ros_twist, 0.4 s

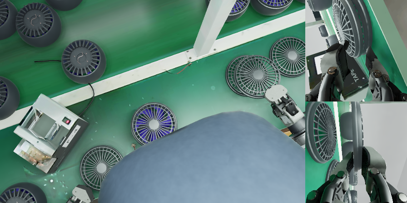R 232 -372 82, 97 24 -4, 3 1 100, 13. L 161 233 36, 52 -72 -47, -27 38 -88, 25. Camera 182 15 1024, 15 -6 -99, -38 -93 0

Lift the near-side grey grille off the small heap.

right_twist: {linear: {x: 0.007, y: 0.056, z: 0.031}, angular: {x: 0.13, y: -0.01, z: 0.25}}
right_gripper: {position: 0.000}
left_twist: {linear: {x: 0.001, y: -0.003, z: 0.077}, angular: {x: -0.01, y: -0.01, z: 0.00}}
left_gripper: {position: 0.034}
